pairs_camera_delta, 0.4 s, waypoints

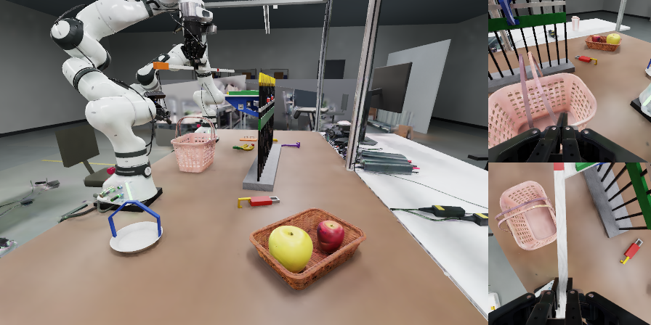R -214 -414 979, -1 95 32, 84 18 -51, 12. L -419 -228 1271, 72 63 -30, -56 27 -79, 0. Camera 454, 0 -95 -32

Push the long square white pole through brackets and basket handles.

R: position x=+91 y=-67 z=+131 rotation rx=-0.4 ry=-7.0 rz=-1.9 grip=-12 | L: position x=+0 y=+0 z=+0
